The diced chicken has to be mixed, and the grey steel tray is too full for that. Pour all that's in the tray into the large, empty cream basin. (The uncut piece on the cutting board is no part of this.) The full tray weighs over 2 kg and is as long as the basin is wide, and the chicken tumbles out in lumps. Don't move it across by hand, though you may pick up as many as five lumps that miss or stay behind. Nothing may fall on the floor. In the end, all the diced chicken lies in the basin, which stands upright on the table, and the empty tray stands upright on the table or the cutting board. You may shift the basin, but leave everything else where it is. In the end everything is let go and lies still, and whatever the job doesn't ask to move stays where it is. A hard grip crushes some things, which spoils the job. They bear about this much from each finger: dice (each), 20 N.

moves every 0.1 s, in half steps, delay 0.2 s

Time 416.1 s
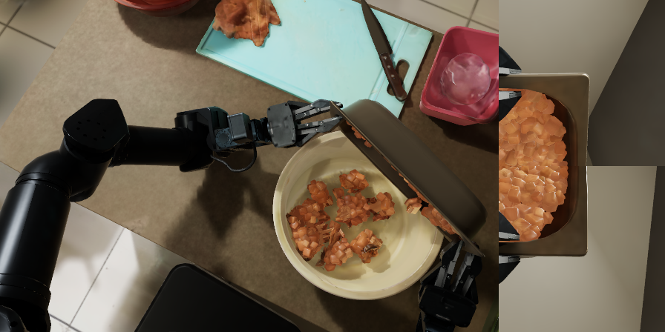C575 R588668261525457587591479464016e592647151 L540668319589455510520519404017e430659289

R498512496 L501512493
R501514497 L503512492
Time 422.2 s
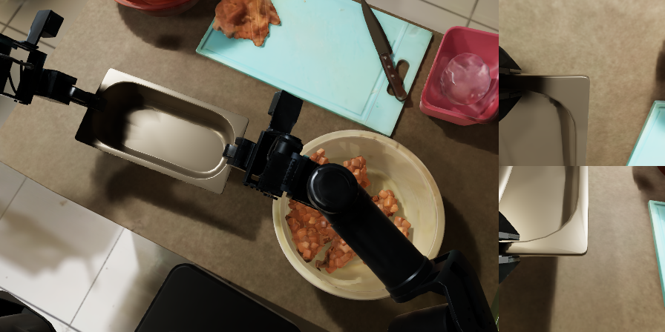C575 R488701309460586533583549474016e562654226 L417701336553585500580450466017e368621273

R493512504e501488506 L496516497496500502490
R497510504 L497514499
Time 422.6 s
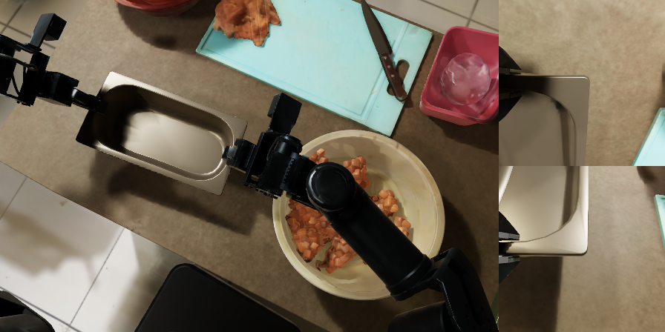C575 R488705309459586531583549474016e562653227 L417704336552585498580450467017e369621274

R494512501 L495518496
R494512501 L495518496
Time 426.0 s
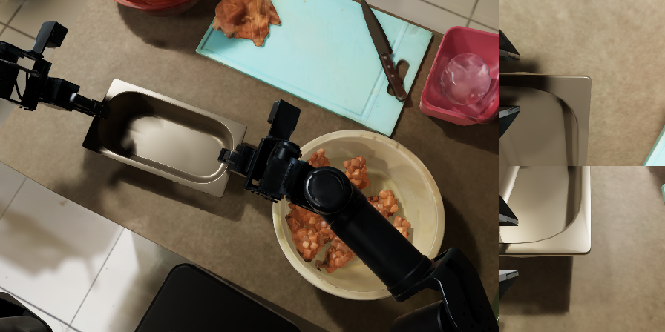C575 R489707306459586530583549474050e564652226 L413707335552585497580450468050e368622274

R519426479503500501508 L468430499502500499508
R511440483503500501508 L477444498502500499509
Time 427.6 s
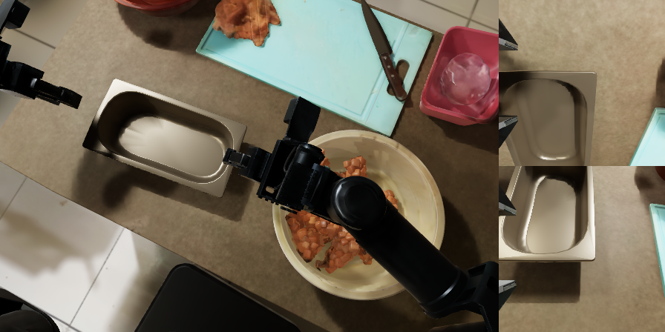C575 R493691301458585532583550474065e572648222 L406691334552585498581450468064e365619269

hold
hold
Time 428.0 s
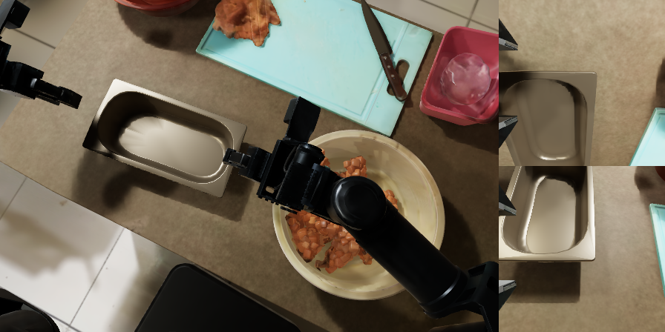C575 R493691301458585532583550474065e572648222 L406691334552585498581450468064e365619269

hold
hold
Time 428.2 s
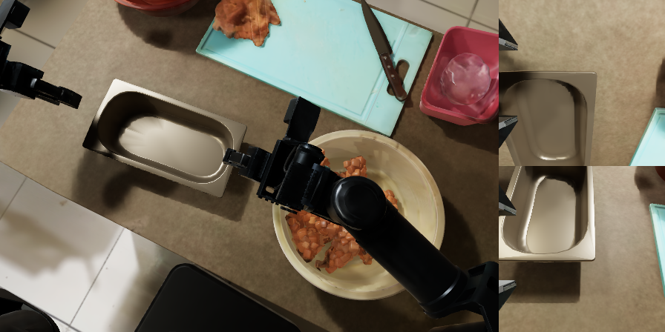C575 R493691301458585532583550474065e572648222 L406691334552585498581450468064e365619269

done
